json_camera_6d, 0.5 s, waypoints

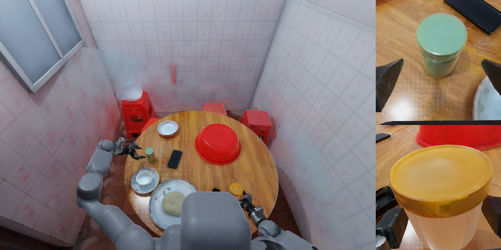R 317 450 1141, -35 -35 87, 92 -28 26, 78. L -333 210 1273, 61 22 76, 51 62 -59, 88. Camera 1192, 0 -69 -72
{"right": {"position": [0.317, 0.450, 1.141], "rotation": [-0.152, -0.892, -0.426, 0.923, -0.282, 0.262], "gripper": 0.078}, "left": {"position": [-0.333, 0.210, 1.273], "rotation": [0.605, -0.750, -0.265, 0.510, 0.622, -0.595], "gripper": 0.088}}

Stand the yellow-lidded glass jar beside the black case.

{"right": {"position": [0.314, 0.463, 1.150], "rotation": [-0.148, -0.890, -0.430, 0.921, -0.283, 0.269], "gripper": 0.037}, "left": {"position": [-0.333, 0.210, 1.273], "rotation": [0.607, -0.750, -0.263, 0.507, 0.620, -0.598], "gripper": 0.088}}
